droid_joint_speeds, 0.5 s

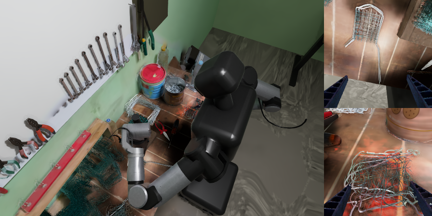R joints 50 -29 14 -107 14 -17 -66, 154 -256 17, 84 22 -50, 26 -97 0, 96. L joints -41 64 -28 -124 77 105 15, 286 234 198, -1 0 -100, 26 -97 0, 98. Camera 41 475 1211, 25 -46 -85, -88 -48 0

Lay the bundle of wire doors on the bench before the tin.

[0.00, 0.00, 0.00, -0.02, 0.00, 0.02, 0.00, 0.00, 0.00, 0.00, 0.00, 0.00, 0.00, 0.00, 0.00, 0.05]
